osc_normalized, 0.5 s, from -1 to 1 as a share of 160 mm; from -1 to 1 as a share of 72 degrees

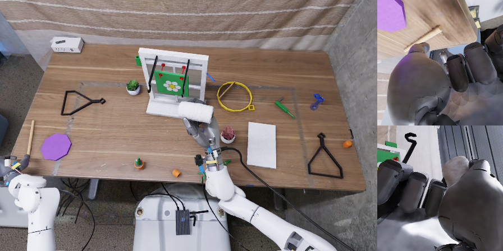R 424 -33 338, 13 73 67, -99 9 9, 48, tips -38 -137 235, -38 -194 237, -14 -149 135, 6 -152 126, 27 -155 120. L 369 629 51, 57 11 -81, -19 98 0, 28, tips -40 148 231, -41 183 231, -9 138 133, 10 140 129, 36 142 125. Camera 72 -47 947, 45 1 -89, 2 -100 0

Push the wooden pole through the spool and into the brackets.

[0.278, 0.564, 0.194, 0.144, 0.288, 0.052, 1.00, 0.000, 0.000, 0.000, 0.000, 0.000, 0.000, 0.000, 0.000, 0.000, 0.000, 0.000, 0.000, 0.000, 0.000, 0.000, 0.000, 0.000, 0.000, 0.000, 0.000, 0.000, 0.43, 0.000, 0.000, 0.000, 0.000, 0.000, 0.000, 0.000, 0.000, 0.000, 0.000, 0.000, 0.000, 0.000, 0.000, 0.000]
